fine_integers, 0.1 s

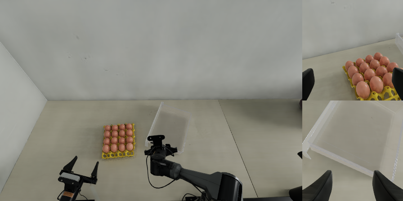R 268 -118 175, 63 -20 -75, -2 -97 24, 49. L 182 254 215, 97 -21 -12, -22 -97 -13, 98. Camera -49 -26 968, 63 -4 -78, -3 -100 3
26787,-11788,17467,27321,890,9766,4924,18224,25447,21483,22818,-3986,20491,9847

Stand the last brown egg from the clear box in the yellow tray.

25694,-16175,18737,27734,261,8458,4832,18222,25431,21487,22816,-3985,20488,9880
